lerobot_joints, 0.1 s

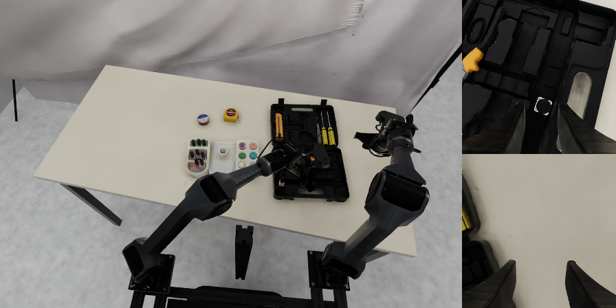R joints -23 105 -75 -1 45 1, 380 -477 136, 33 -18 -93, -46 -89 0, 40. L joints -52 143 -126 -13 47 27, 299 -251 86, 12 -50 -86, -97 -23 0, 25. Camera -132 15 962, 51 1 -86, 0 -100 -2
{"right_j1.pos": -22.5, "right_j2.pos": 105.0, "right_j3.pos": -75.3, "right_j4.pos": -1.4, "right_j5.pos": 45.2, "right_j6.pos": 0.7, "right_grip.pos": 40, "left_j1.pos": -52.2, "left_j2.pos": 143.2, "left_j3.pos": -125.5, "left_j4.pos": -12.9, "left_j5.pos": 47.1, "left_j6.pos": 26.5, "left_grip.pos": 25}

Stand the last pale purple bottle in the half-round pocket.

{"right_j1.pos": -22.5, "right_j2.pos": 105.0, "right_j3.pos": -75.3, "right_j4.pos": -1.4, "right_j5.pos": 45.2, "right_j6.pos": 0.7, "right_grip.pos": 40, "left_j1.pos": -52.7, "left_j2.pos": 144.7, "left_j3.pos": -127.7, "left_j4.pos": -11.7, "left_j5.pos": 47.7, "left_j6.pos": 25.2, "left_grip.pos": 26}
